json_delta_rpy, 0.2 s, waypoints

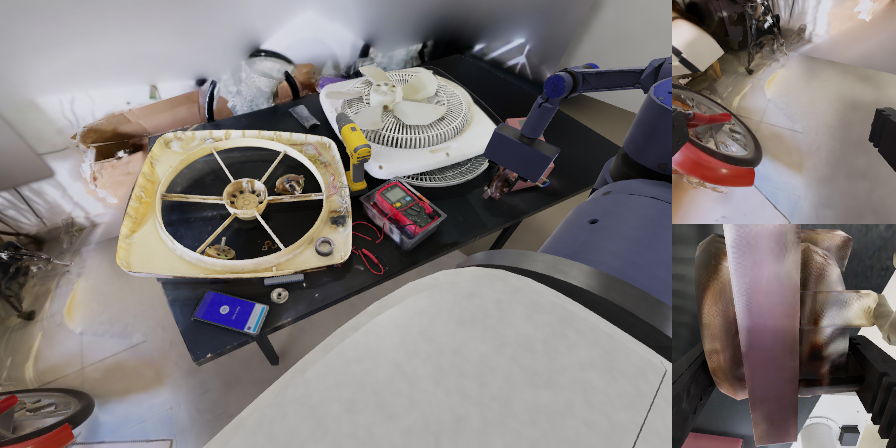R 169 -817 97, 0 0 -100, -100 -3 0, 52. L 592 417 54, 83 -2 -56, 0 -100 3, 82. Base. Head -43 53. Camera 23 -54 739, 44 -41 -80, -68 -73 0

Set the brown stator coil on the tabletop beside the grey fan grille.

{"right": {"position": {"x": 0.4, "y": 0.2, "z": -28.1}, "rotation": {"roll": 0.0, "pitch": 0.5, "yaw": 0.2}, "grip": 0.13}, "left": {"position": {"x": -0.5, "y": 1.0, "z": 0.2}, "rotation": {"roll": 0.0, "pitch": 0.0, "yaw": 0.1}}, "head": {"pan": 0.1, "tilt": -0.1}}
